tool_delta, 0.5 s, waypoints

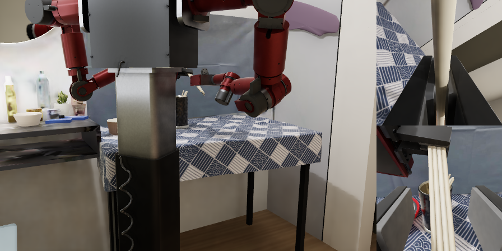R 46 51 1425, -46 9 88, 89 2 46, 45. L 7 10 1502, 94 14 31, 28 -82 -51, 5. Camera 295, 0 18 98, 100 0 0

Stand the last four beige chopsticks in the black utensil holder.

R500500500500500500499 L528500496511496521496
